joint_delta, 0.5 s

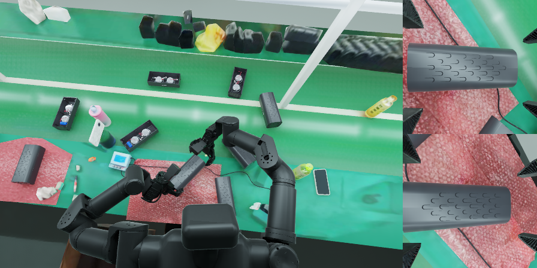R joints 88 -169 -56 -63 -39 -15 62, 421 56 120, -36 30 -88, 64 76 0, 107. L joints -14 62 -28 -138 102 71 48, 292 166 122, 31 -26 -91, -64 -77 0, 108. Camera 79 12 1280, 39 2 -92, 5 -100 0

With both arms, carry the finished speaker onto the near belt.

R530485498541515480501501 L512482486515442499471500
